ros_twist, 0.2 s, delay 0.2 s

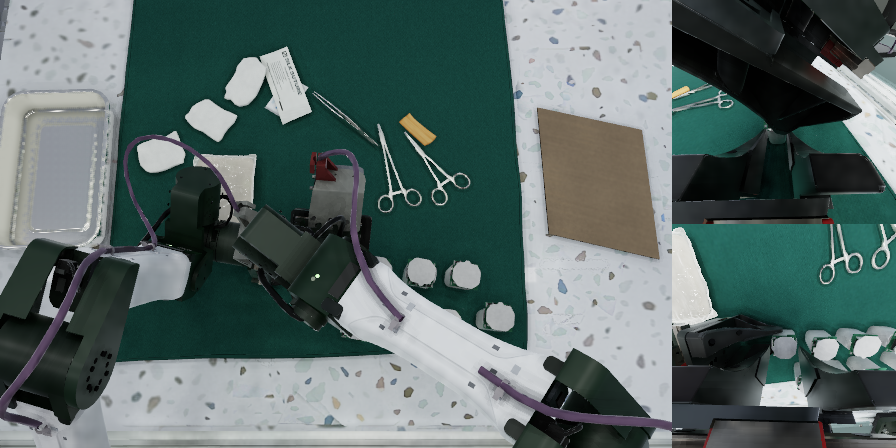R 299 28 64, 48 -6 -88, -12 -99 1, 45. L 303 45 27, -17 -98 -7, -98 17 3, 27. Camera 160 8 843, 24 2 -97, 0 -100 -2

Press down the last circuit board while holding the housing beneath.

right_twist: {linear: {x: 0.007, y: -0.008, z: 0.082}, angular: {x: 0.00, y: 0.00, z: 0.00}}
right_gripper: {position: 0.045}
left_twist: {linear: {x: 0.000, y: 0.000, z: -0.004}, angular: {x: 0.01, y: 0.05, z: 0.00}}
left_gripper: {position: 0.015}
